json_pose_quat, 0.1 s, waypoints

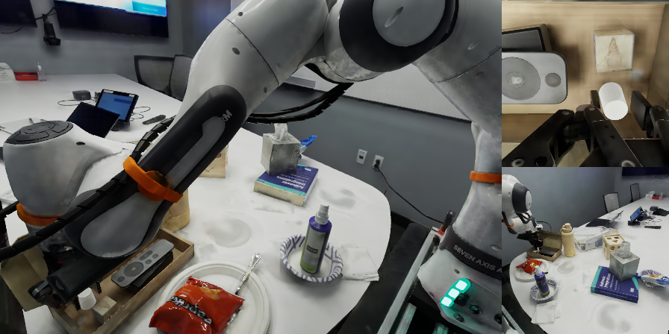R 496 551 32, 10 3 -99, -27 96 0, 37. Camera 71 564 489, 62 -65 -45, -70 -72 7
{"arm": {"position": [0.496, 0.551, 0.032], "rotation": [0.051, -0.138, 0.989, 0.007], "gripper": 0.037}}

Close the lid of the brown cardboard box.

{"arm": {"position": [0.495, 0.548, 0.078], "rotation": [0.049, -0.137, 0.989, 0.006], "gripper": 0.036}}
